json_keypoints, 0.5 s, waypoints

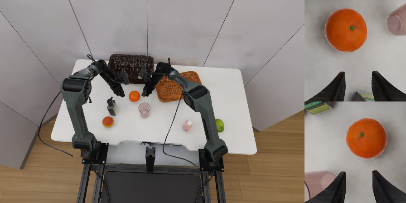R 348 59 101, -19 46 -87, 95 -15 -29, 32. L 333 190 101, -17 -43 -89, -87 -35 34, 32. Camera -189 -10 1021, 46 2 -89, 6 -100 1
{"right": {"points": [370.1, 3.0, 204.5, 323.1, 62.6, 108.0, 372.1, 54.9, 93.3]}, "left": {"points": [353.9, 241.2, 207.3, 310.5, 180.9, 109.6, 355.4, 199.0, 92.0]}}

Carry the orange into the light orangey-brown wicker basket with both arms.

{"right": {"points": [370.5, 6.0, 193.3, 322.4, 65.4, 97.4, 370.5, 58.6, 82.5]}, "left": {"points": [354.4, 236.9, 193.9, 310.0, 175.6, 97.4, 353.9, 193.1, 79.4]}}
